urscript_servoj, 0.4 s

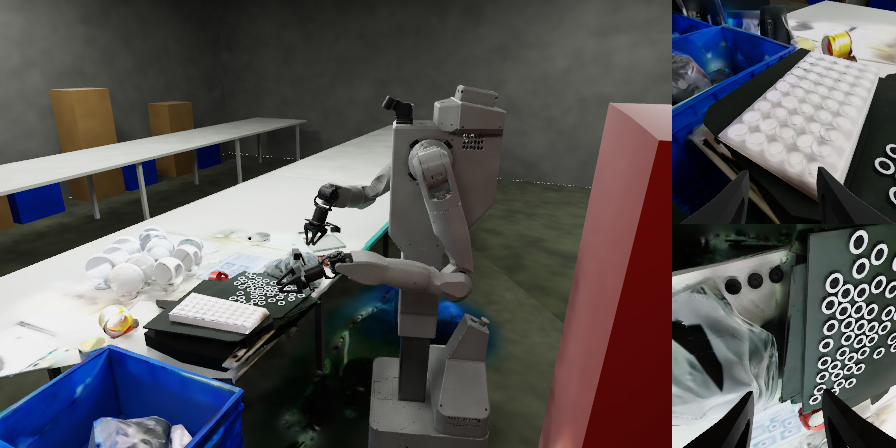R joints -40 -28 63 118 52 -8 88, 450 65 223, 29 25 -92, 40 84 35, 42. L joints -19 3 17 -123 12 32 -10, 491 423 210, 88 36 -31, 37 -93 0, 41. Torso joints -228. Base. Head -8 60. Camera 151 1705 911, 11 -93 -34, -99 -12 0
servoj([-0.6961, -0.4954, 1.0918, 2.0607, 0.8995, -0.1440, 1.5290]) # right
rq_move(137) # right
servoj([-0.3397, 0.0552, 0.3016, -2.1418, 0.2038, 0.5641, -0.1731]) # left
rq_move(138) # left
set_torso([-0.228])
set_base([0.000, 0.000, 0.0000])
set_head([-0.1409, 1.0418])

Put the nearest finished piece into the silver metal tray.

servoj([-0.8965, -0.2953, 1.2469, 1.8092, 0.7040, 0.0400, 1.6191]) # right
rq_move(134) # left
set_base([0.000, 0.000, 0.0006])
